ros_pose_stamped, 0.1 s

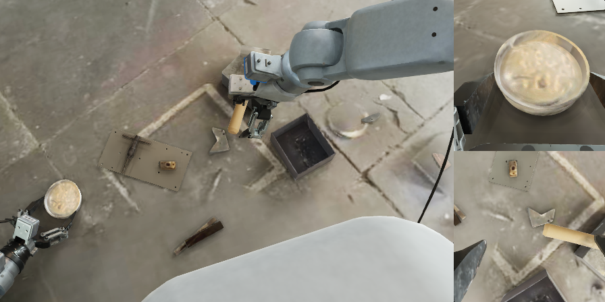R 439 -120 232, 12 38 -92, 95 -31 0, 101. L 427 350 18, 64 -58 -50, -67 -74 0, 87. Camera 94 21 1195, 28 -9 -96, -31 -95 0
right_pose: {position: {x: 0.4390, y: -0.1204, z: 0.2321}, orientation: {x: -0.792, y: -0.575, z: -0.165, w: 0.122}}
right_gripper: {position: 0.1012}
left_pose: {position: {x: 0.4272, y: 0.3505, z: 0.0185}, orientation: {x: 0.809, y: -0.312, z: 0.464, w: 0.180}}
left_gripper: {position: 0.0874}

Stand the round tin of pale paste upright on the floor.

right_pose: {position: {x: 0.4392, y: -0.1203, z: 0.2323}, orientation: {x: -0.792, y: -0.575, z: -0.165, w: 0.121}}
right_gripper: {position: 0.1014}
left_pose: {position: {x: 0.4303, y: 0.3513, z: 0.0141}, orientation: {x: 0.808, y: -0.311, z: 0.467, w: 0.179}}
left_gripper: {position: 0.0525}
